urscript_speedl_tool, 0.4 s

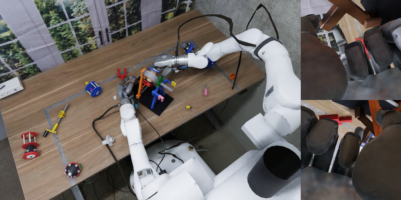R 13 999 722, -47 86 -20, 73 26 -63, 27, tips -58 -135 235, -56 -171 236, -24 -130 145, -1 -129 144, 15 -131 138. L -94 1000 715, 62 0 79, -54 73 42, 28, tips -55 150 221, -55 186 221, -26 152 124, -7 162 127, 13 158 114. Camera 1093, 0 87 50, 100 0 0

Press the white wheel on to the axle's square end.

speedl(in_tool([0.000, 0.000, 0.000, 0.00, 0.00, 0.00]), a=5) # right
rq_move(177) # right
set_thumb([0.000, 0.000, 0.000]) # right
set_index([0.000, 0.000, 0.000]) # right
set_middle([0.000, 0.000, 0.000]) # right
set_ring([0.000, 0.000, 0.000]) # right
set_little([0.000, 0.000, 0.000]) # right
speedl(in_tool([0.001, -0.001, -0.015, 0.00, 0.00, 0.00]), a=5) # left
rq_move(168) # left
set_thumb([-0.001, -0.002, 0.001]) # left
set_index([-0.001, 0.002, 0.000]) # left
set_middle([0.000, 0.000, 0.000]) # left
set_ring([0.000, 0.000, 0.000]) # left
set_little([0.000, 0.000, 0.000]) # left
